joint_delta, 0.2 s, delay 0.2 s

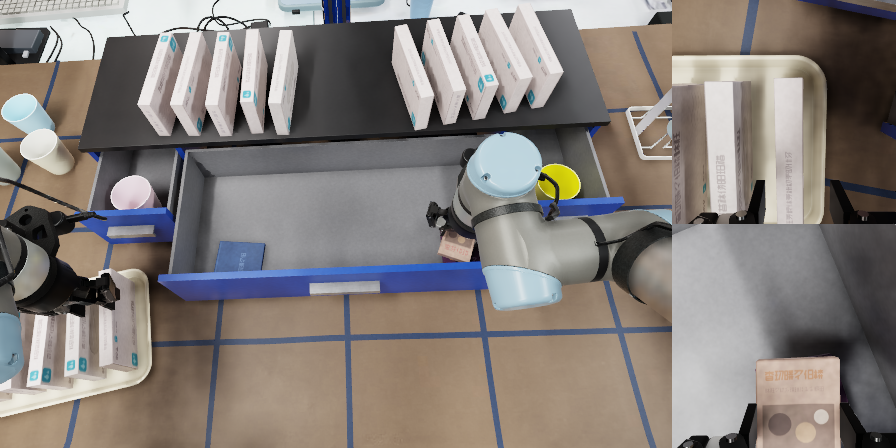R joints 95 -81 124 -141 -94 27, 478 -215 73, 14 -6 -99, -37 -93 0, 56. L joints -63 -75 -134 -61 90 15, 357 402 130, 0 0 -100, 20 -98 0, 44. Camera 177 -20 808, 41 4 -91, -2 -100 -5

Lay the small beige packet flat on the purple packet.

R493493507500501495484 L506501493506501506499
